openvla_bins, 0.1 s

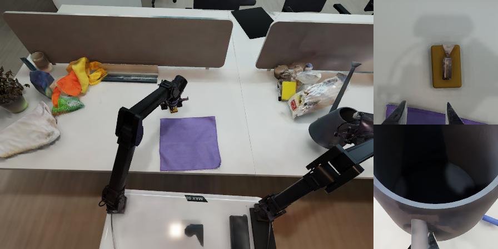R 661 44 838, 10 -12 99, 97 22 -7, 4. L -86 -99 1055, -15 14 98, 97 -18 17, 34. Camera 926, 2 -53 -85

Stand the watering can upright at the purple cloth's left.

116 129 126 128 126 125 0 118 134 122 131 124 125 102
